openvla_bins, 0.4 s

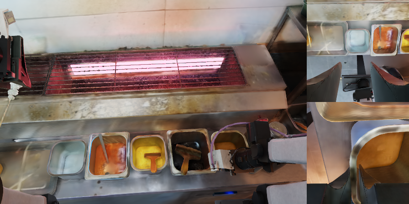R 295 228 779, -31 39 87, -7 -92 39, 9. L -327 -47 509, 0 11 99, 100 -6 0, 46. Camera 850, 0 -56 -83

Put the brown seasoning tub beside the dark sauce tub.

128 130 128 127 128 128 135 128 128 128 128 128 128 135
